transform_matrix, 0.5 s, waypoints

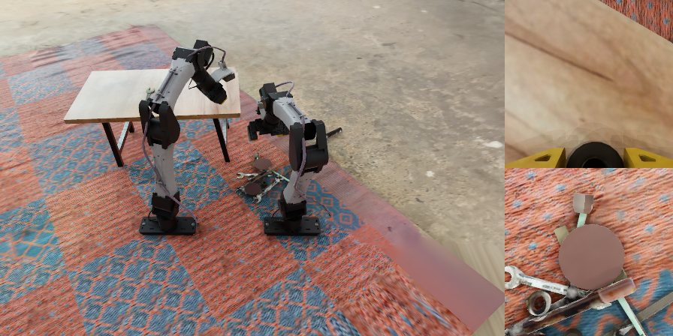R 295 -132 193, 41 13 -90, 27 -96 -2, 93. L 368 43 314, 35 -41 -84, -80 -60 -4, 24. Camera -741 -84 990, 73 0 -68, 0 -100 0
right matrix: 0.872 0.265 0.412 0.295 0.231 -0.964 0.131 -0.132 0.432 -0.019 -0.902 0.193; gripper: 0.093
left matrix: 0.491 -0.799 0.348 0.368 -0.685 -0.601 -0.412 0.043 0.537 -0.036 -0.842 0.314; gripper: 0.024

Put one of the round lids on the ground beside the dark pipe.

right matrix: 0.885 0.283 0.369 0.289 0.262 -0.959 0.108 -0.133 0.384 0.001 -0.923 0.175; gripper: 0.094
left matrix: 0.510 -0.801 0.315 0.364 -0.684 -0.599 -0.416 0.040 0.521 -0.004 -0.853 0.304; gripper: 0.019
